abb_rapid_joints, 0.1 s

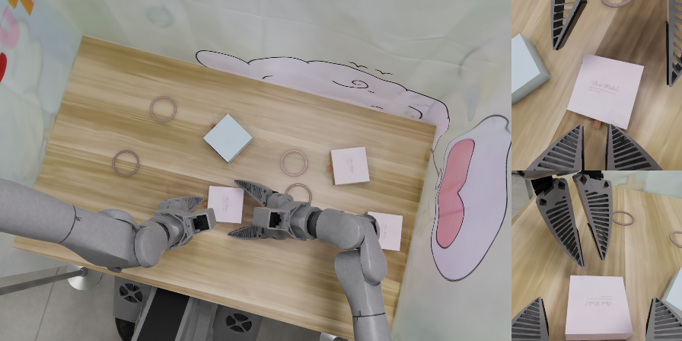R joints -52 -59 -31 -97 16 -1 71, 430 -114 84, -2 73 -68, 98 13 12, 119. L joints -46 9 139 -121 -128 18 35, 408 -27 75, 32 -15 -94, -86 -45 -22, 26. Camera 388 -177 1198, 13 4 -99, 25 -97 0
T_ROB_R: MoveAbsJ [-52.4,-58.6,-30.7,-97.1,15.8,-0.7,71.4], vmax, fine, tool0;
T_ROB_R: g_MoveTo 118.7;
T_ROB_L: MoveAbsJ [-46.4,8.7,138.6,-121.4,-128.1,18.1,35.0], vmax, fine, tool0;
T_ROB_L: g_MoveTo 26.0;

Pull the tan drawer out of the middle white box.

T_ROB_R: MoveAbsJ [-51.4,-58.4,-31.5,-97.5,14.0,0.8,71.5], vmax, fine, tool0;
T_ROB_L: MoveAbsJ [-47.3,9.9,139.5,-121.2,-124.6,19.5,31.4], vmax, fine, tool0;
T_ROB_L: g_MoveTo 25.8;
